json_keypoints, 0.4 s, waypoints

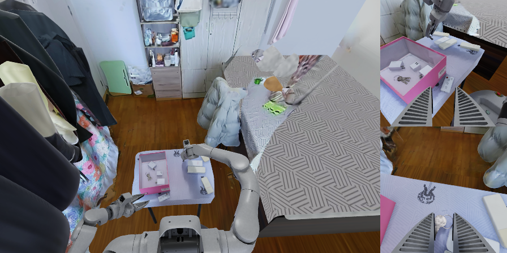R 680 -26 79, 49 12 -86, 23 -97 0, 36. L 315 229 162, 52 -56 -64, -73 -68 0, 45. Camera -120 -16 1281, 68 -4 -73, -4 -100 1
{"right": {"points": [621.2, -40.0, 182.4, 673.6, 1.2, 78.7, 686.6, -52.9, 78.8]}, "left": {"points": [252.4, 296.2, 239.3, 291.2, 206.8, 162.1, 338.9, 251.5, 162.0]}}

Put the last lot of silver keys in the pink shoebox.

{"right": {"points": [588.3, 23.0, 265.6, 641.5, 67.8, 165.3, 657.3, 26.0, 165.0]}, "left": {"points": [252.3, 296.2, 239.3, 290.9, 206.6, 162.0, 339.2, 251.8, 162.1]}}
